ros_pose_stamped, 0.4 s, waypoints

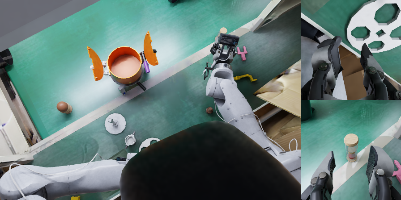R 486 -438 118, 81 -52 -26, -54 -84 0, 51. L 120 48 51, -8 -15 -99, 86 -51 1, 27. Camera 192 19 1037, 18 -7 -98, -37 -93 0
right_pose: {position: {x: 0.4864, y: -0.4381, z: 0.1178}, orientation: {x: 0.761, y: -0.226, z: 0.583, w: 0.171}}
right_gripper: {position: 0.0514}
left_pose: {position: {x: 0.1200, y: 0.0482, z: 0.0506}, orientation: {x: 0.865, y: 0.495, z: -0.070, w: 0.044}}
left_gripper: {position: 0.0275}

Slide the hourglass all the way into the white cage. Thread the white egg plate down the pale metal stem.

right_pose: {position: {x: 0.4865, y: -0.4382, z: 0.1179}, orientation: {x: 0.761, y: -0.226, z: 0.583, w: 0.171}}
right_gripper: {position: 0.0523}
left_pose: {position: {x: 0.1141, y: 0.0489, z: 0.0466}, orientation: {x: 0.864, y: 0.495, z: -0.074, w: 0.042}}
left_gripper: {position: 0.0272}
